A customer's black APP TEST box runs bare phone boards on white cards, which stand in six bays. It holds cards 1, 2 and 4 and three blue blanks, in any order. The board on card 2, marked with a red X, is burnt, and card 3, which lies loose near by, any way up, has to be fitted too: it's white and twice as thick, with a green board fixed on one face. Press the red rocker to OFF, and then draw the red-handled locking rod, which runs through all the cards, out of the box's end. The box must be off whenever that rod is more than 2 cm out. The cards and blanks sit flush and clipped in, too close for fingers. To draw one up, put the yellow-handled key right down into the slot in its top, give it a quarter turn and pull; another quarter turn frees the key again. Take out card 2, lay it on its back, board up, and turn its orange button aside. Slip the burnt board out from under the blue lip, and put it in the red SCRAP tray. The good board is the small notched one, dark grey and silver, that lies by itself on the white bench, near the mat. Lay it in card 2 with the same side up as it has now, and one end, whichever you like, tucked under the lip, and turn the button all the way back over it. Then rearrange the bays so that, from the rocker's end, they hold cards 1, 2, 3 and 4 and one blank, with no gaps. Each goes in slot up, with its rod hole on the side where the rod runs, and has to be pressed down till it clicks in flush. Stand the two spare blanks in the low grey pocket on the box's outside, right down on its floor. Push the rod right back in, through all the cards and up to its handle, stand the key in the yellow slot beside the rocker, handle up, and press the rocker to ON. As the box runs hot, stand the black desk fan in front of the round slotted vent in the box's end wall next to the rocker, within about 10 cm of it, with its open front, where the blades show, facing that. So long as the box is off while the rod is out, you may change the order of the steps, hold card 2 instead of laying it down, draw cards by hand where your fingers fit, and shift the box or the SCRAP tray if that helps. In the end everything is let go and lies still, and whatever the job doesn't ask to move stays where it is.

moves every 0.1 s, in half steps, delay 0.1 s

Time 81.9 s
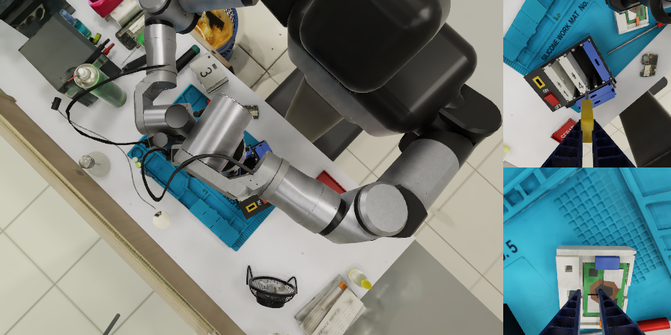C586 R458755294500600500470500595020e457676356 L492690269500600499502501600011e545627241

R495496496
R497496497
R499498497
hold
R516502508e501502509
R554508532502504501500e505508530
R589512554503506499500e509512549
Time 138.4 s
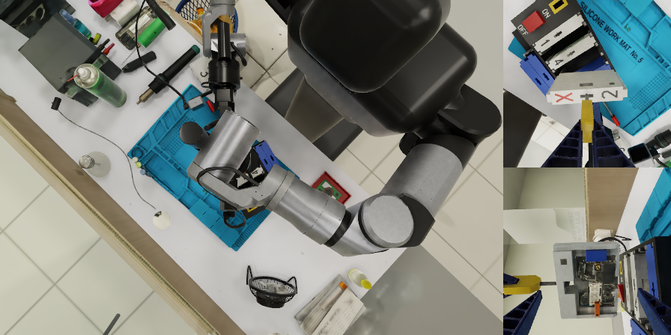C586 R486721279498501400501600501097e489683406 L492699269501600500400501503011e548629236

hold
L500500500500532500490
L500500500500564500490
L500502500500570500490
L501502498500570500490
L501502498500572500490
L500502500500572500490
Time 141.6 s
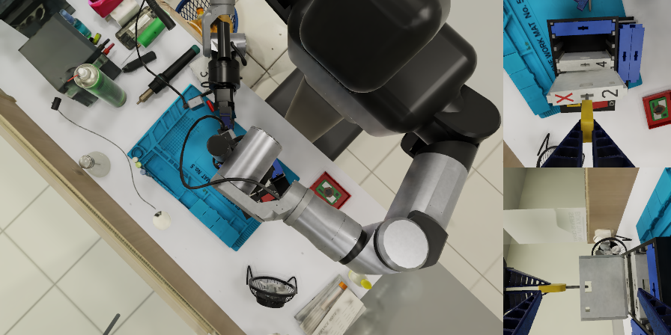C586 R486721280498501400501600501097e489683406 L502705257500600500589500545010e556632227

L503508497
L503504499
hold
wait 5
L501506496500502500490
L502512494500504500490
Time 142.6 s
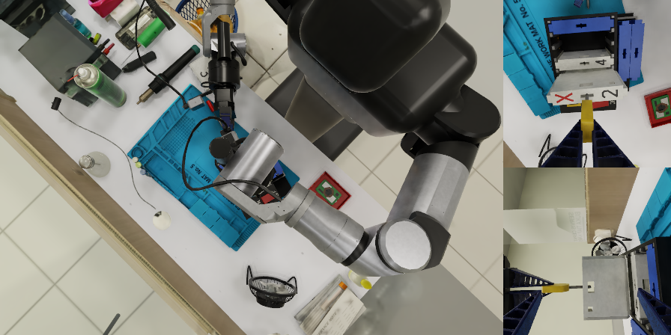C586 R486721280498501400501600501097e489683406 L502706256500600500590500543010e556632227

L501514496
L501514498
L500512500
L502512501
L499512502
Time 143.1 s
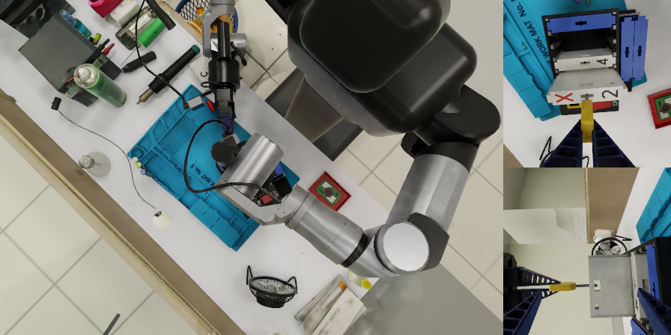C586 R486721280498501400501600501097e489683406 L502709255499600500591500542010e557633226

L501514503
L501508503
hold
hold
hold
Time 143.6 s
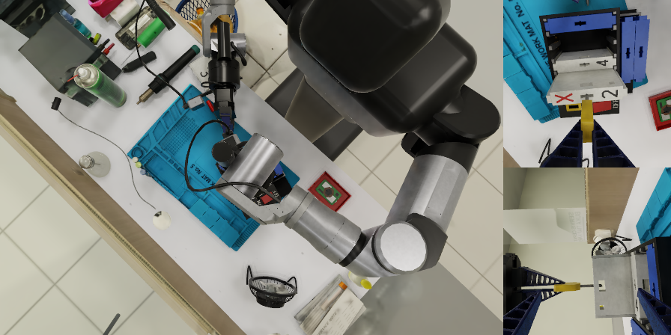C586 R486721280498501400501600501097e489683406 L502711256500600500591500542010e557635226

L500530500
L500560500
L504550501
L504544501
L500554500
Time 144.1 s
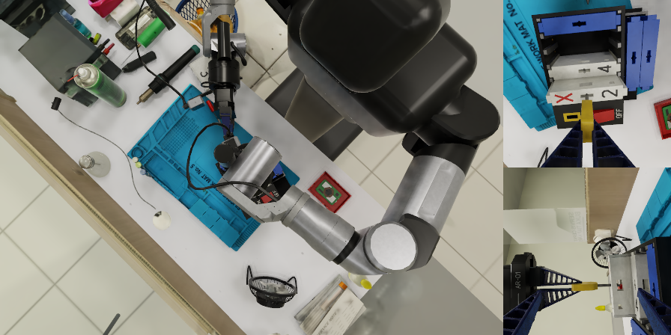C586 R486721280498501400501600501097e489683406 L502720256499600500591501542010e556639225

L504548500
L502530501
L501522498
L503522499e499524497
L503514499e501518498
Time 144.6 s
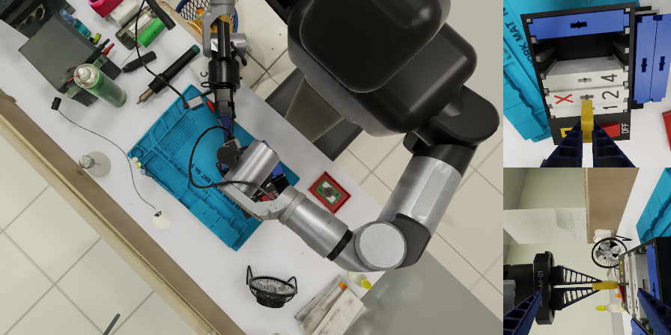C586 R486721280498501400501600501097e489683406 L502729256499600500591501541011e555643225

L502506501
L502500501
L502494501
L502494501500452500490
L503496499500406500490
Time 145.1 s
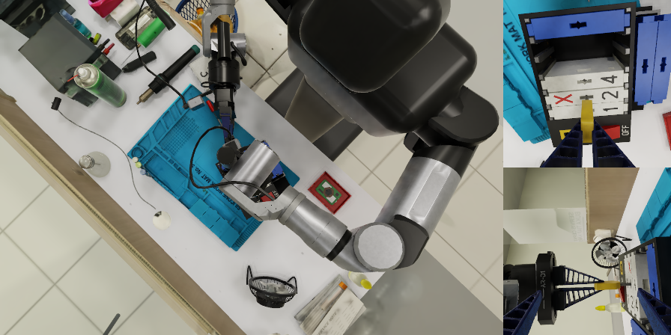C586 R486721280498501400501600501097e489683406 L502729256499600500588501548011e555645225

L501498498500392500490
L501500498501392498490e498520499
L501500498501392498490e501526498
L502502501501392498490
L502502501501392498490
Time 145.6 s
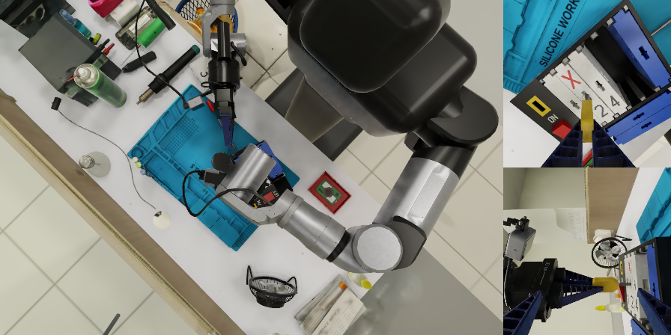C586 R486721280498501400501600501097e489683406 L502728256499600500507501600011e555647225

L503500499500392500490
L501490498500438500490
L502480501501486498490e503506497
L502462501e503496499
L500452500
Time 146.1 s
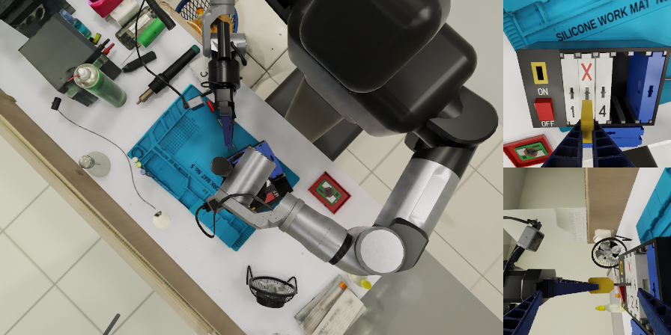C586 R486721280498501400501600501097e489683406 L502725256500600499452501588011e556647224

L501466498
L497486497
hold
hold
L493502512
L484504524
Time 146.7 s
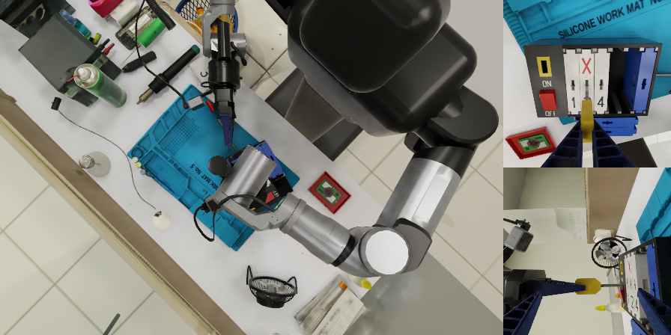C586 R486721280498501400501600501097e489683406 L502720256501600500451501587011e556645224

L483504528
L487502516
L493508506
L496514500
L497516501
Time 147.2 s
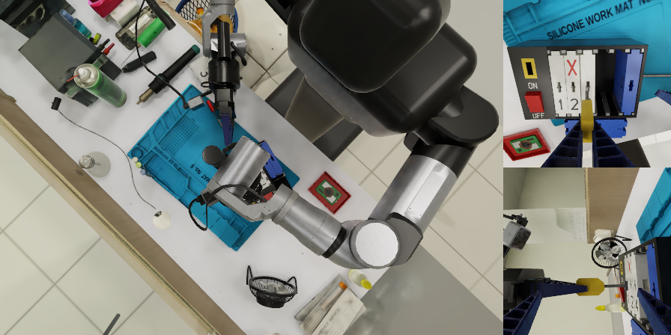C586 R486721280498501400501600501097e489683406 L499722260501600499452501587011e552646227

L499514502
L500512500
L500512500
L499514502
L499512502
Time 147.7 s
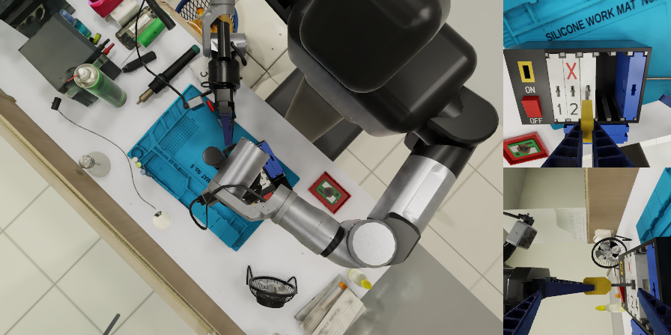C586 R486721280498501400501600501097e489683406 L499724260501600499451501587011e552647227

L500508500
hold
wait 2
L499514502
L499524502
L502518501500456500490
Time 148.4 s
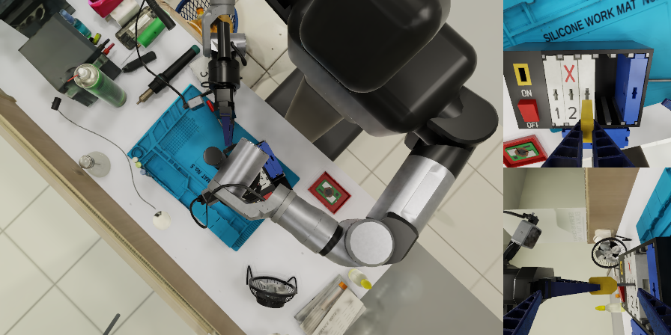C586 R486721280498501400501600501097e489683406 L499727260501600499452501587011e552648227

L500506500500410500490
L500500500500396500490
L502500501500398500490e513518490
L502500501500400500490e513522488
L502500501502398501490
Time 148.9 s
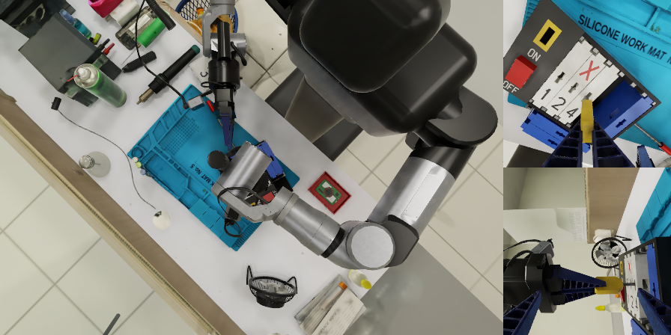C586 R486721280498501400501600501097e489683406 L499729260501600499403501523010e554651226

L502498501499398502490
L500498500499398502490
L501490503500444500490e506510496
L502484501500488500490e503506497
L501466503
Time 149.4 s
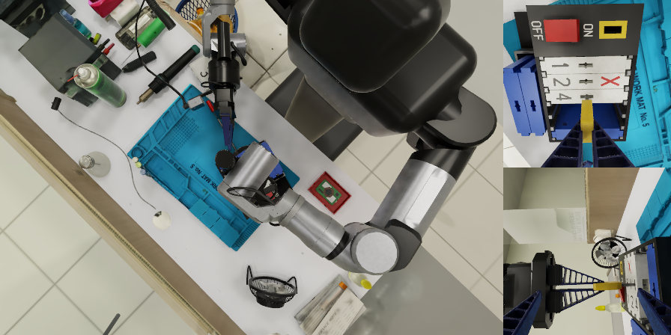C586 R486721280498501400501600501097e489683406 L499728260501600500413501452010e556652224

L502452501
L500428500
L498416499
L498406499
L496406499
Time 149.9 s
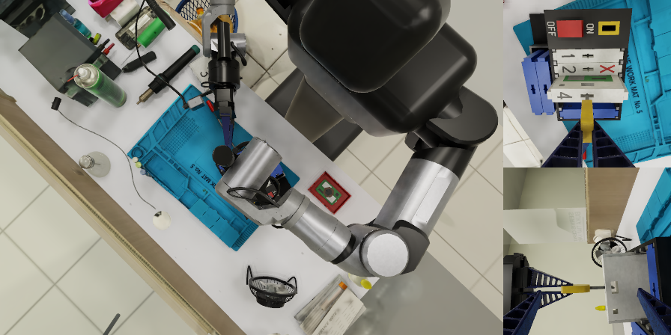C586 R486721280498501400501600501097e489683406 L500713260501600500413501451010e556646224

L496444499
L496480500e504478501
Le503488499
L499496497
hold
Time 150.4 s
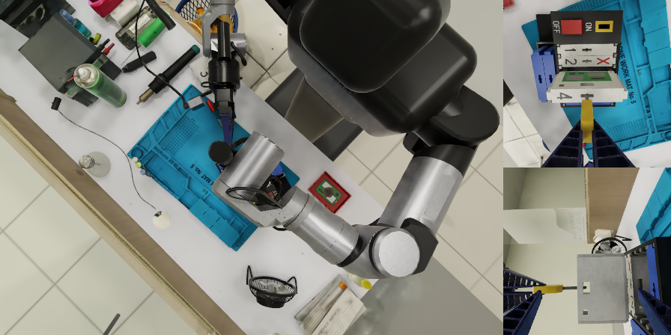C586 R486721280498501400501600501097e489683406 L500704261501600500413501451010e555640226

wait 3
L487502523
L477502543
L475504548
L483502528
L488510519e490484515
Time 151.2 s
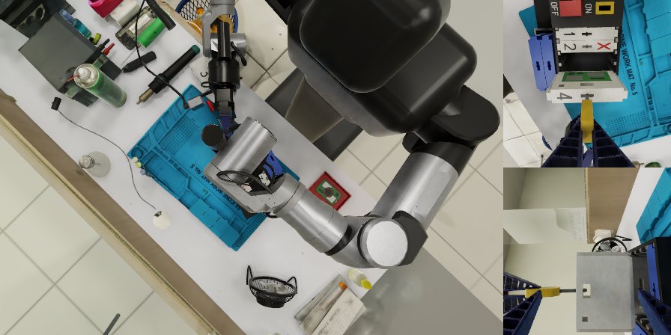C586 R486721280498501400501600501097e489683406 L496704267501600500412501452010e551639229

L490514515e491484512
L494510510
L496512505
L497516501
L500518500
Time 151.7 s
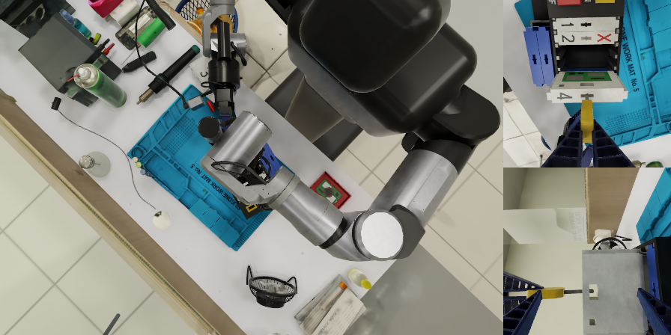C586 R486721280498501400501600501097e489683406 L494707270500600500412500452010e549638232

L501512503
L501510503
L499512502
L499514502
L501514503e500496500
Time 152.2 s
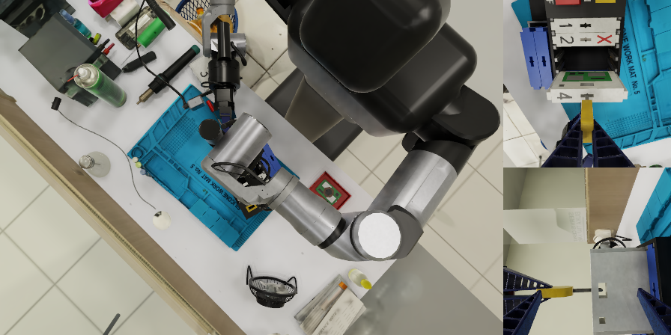C586 R486721280498501400501600501097e489683406 L494710270500600500412500452010e549639231

L501510503e502494501
hold
hold
hold
L500530500
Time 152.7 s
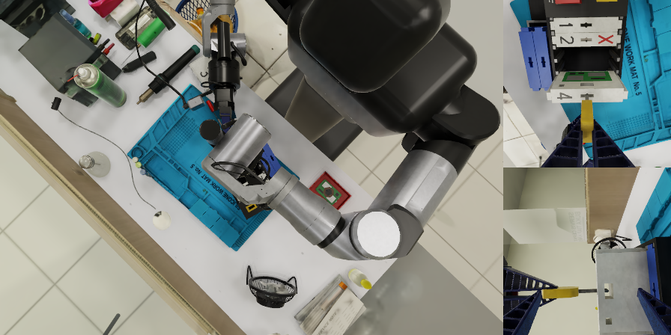C586 R486721280498501400501600501097e489683406 L494711270501600500413500452010e549639232

L498560499
L502550501
L501544503
L499554502
L502550501
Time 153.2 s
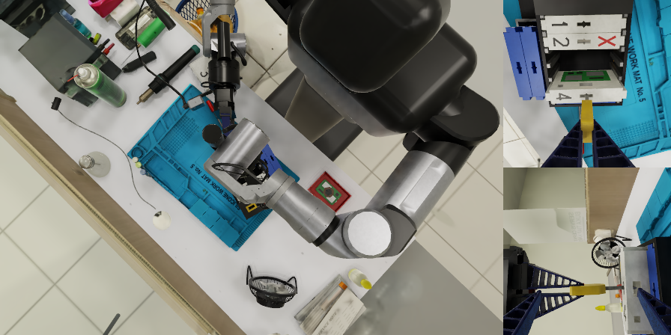C586 R486721280498501400501600501097e489683406 L494720270500600500412500452011e549643231

L502530501
L500522500
L500524500
L502516501e500520500
L500508500e501516498
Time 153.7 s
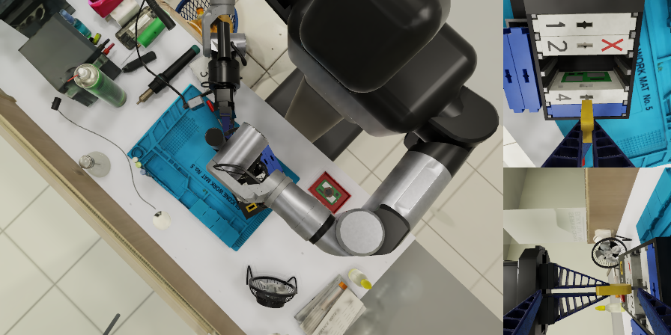C586 R486721280498501400501600501097e489683406 L494729270500600500412500452010e548648231

L502500501
L502494501
L502494501500544500490
L500498500500588500490
L500500500501600498490
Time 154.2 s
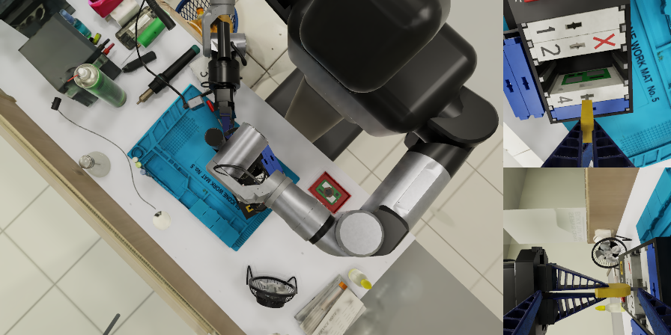C586 R486721280498501400501600501097e489683406 L494728270500600500403500474010e548649231

L500502500501602498490
L500500500500602500490e492522510
L500500500500602500490e492522510
L501504503501602498490
L500504500500602500490
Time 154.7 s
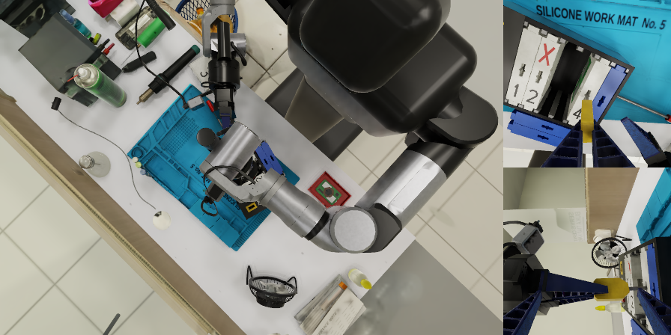C586 R486721280498501400501600501097e489683406 L494728270500600500424500566010e546652233

L500492500500558500490
L500480500498512499490
L500462500
L500450500
L498466499
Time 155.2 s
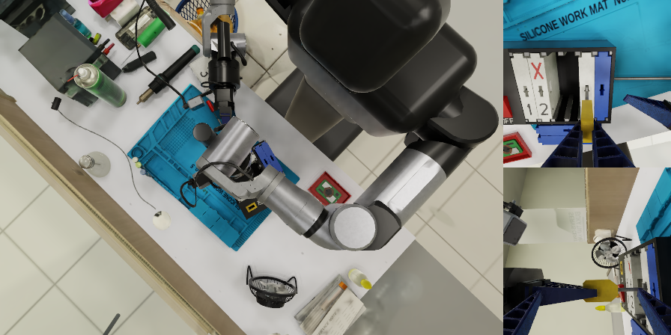C586 R486721280498501400501600501097e489683406 L494723270500600499451501587010e545650234

L498490499
hold
hold
L509502471
L518502443
L519502439
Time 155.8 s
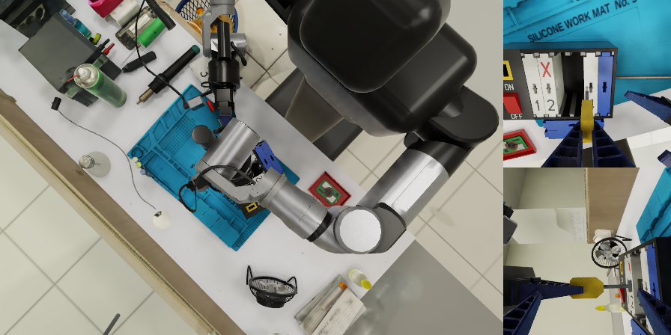C586 R486721280498501400501600501097e489683406 L494720266500600499451501587010e547648233

L521502441
L521502435
L519504441
L517504444
L517502446
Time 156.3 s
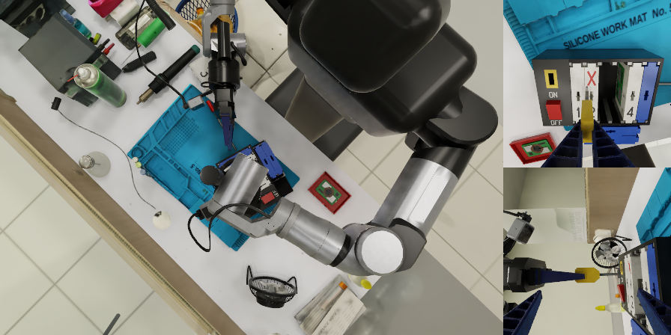C586 R486721280498501400501600501097e489683406 L499720250500600499451501587010e556648224

L513500449e527488480
L510502463e518486488
L508504469
L507508477
L506510479
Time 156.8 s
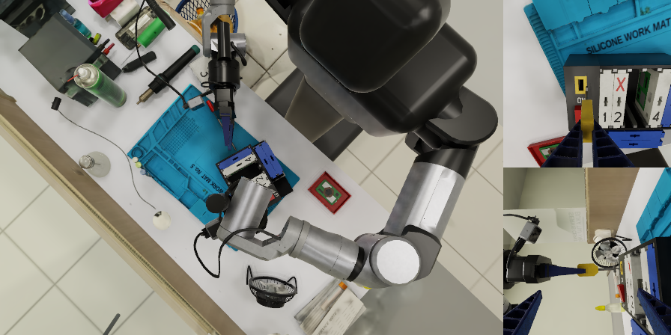C586 R486721280498501400501600501097e489683406 L502721240500600499451501587010e561646220

L502514488
L500514496
L500514500
L500514500
L500516500
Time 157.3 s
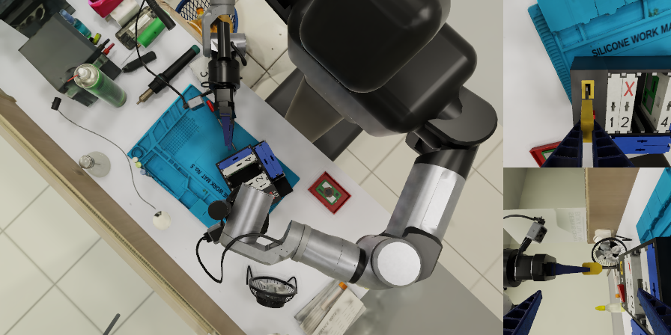C586 R486721280498501400501600501097e489683406 L503723238500600499451501587010e562647220

L499516502
L499510502
L500506500
hold
hold
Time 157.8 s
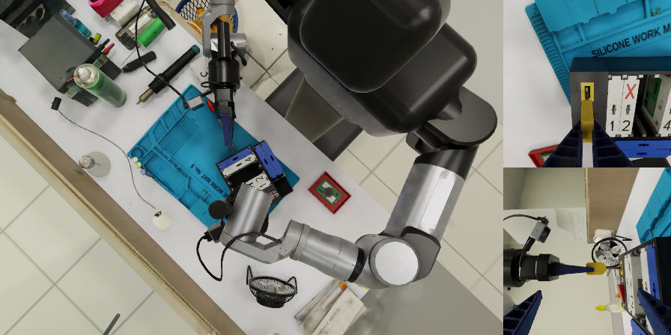C586 R486721280498501400501600501097e489683406 L503725238500600499451501587010e562648220

hold
hold
L500518500
L502536501
L502534501
L501520503
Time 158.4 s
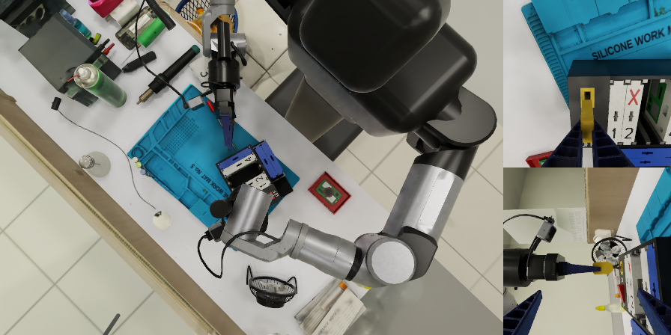C586 R486721280498501400501600501097e489683406 L503730238500600499451501587011e562650220

L500508500500500500524
L502504501500500500524
L500502500500500500519
hold
hold
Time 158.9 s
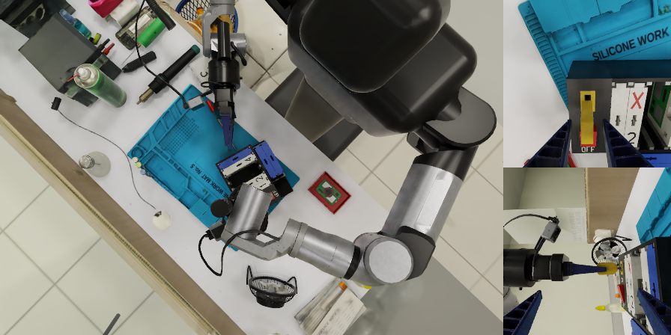C586 R486721280498501400501600501097e489683406 L503732238500600499451501587033e562652220

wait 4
L499464502
L500428500
L496444499
L498482499
hold
